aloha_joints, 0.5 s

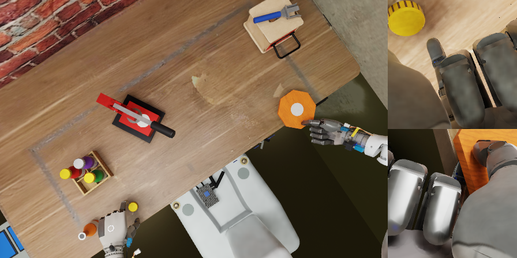R joints -91 -15 50 -115 41 -76 32, 305 -400 42, 59 81 -1, 0 1 100, 5, tips -59 -155 226, -58 -167 228, -33 -144 134, -12 -146 130, 7 -153 122. L joints 95 39 -23 -125 52 -20 -31, 373 305 36, 0 0 -100, 100 -1 0, 54, tips -61 132 220, -60 198 221, -24 149 122, -4 151 119, 16 156 110. Camera 450 -7 979, 6 -5 -100, -55 -83 1
[1.653, 0.685, -0.408, -2.180, 0.909, -0.346, -0.541, 0.56, -0.061, 0.132, 0.220, -0.060, 0.198, 0.221, -0.024, 0.149, 0.122, -0.004, 0.151, 0.119, 0.016, 0.156, 0.110, -1.592, -0.267, 0.878, -2.011, 0.709, -1.330, 0.554, 0.05, -0.059, -0.155, 0.226, -0.058, -0.167, 0.228, -0.033, -0.144, 0.134, -0.012, -0.146, 0.130, 0.007, -0.153, 0.122]

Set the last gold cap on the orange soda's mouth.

[1.653, 0.685, -0.408, -2.180, 0.909, -0.346, -0.541, 0.55, -0.061, 0.132, 0.220, -0.060, 0.198, 0.221, -0.024, 0.149, 0.122, -0.004, 0.151, 0.119, 0.016, 0.156, 0.110, -1.663, -0.365, 0.802, -1.953, 0.725, -1.200, 0.742, 0.00, -0.059, -0.155, 0.226, -0.057, -0.167, 0.228, -0.033, -0.144, 0.134, -0.012, -0.146, 0.130, 0.007, -0.153, 0.122]
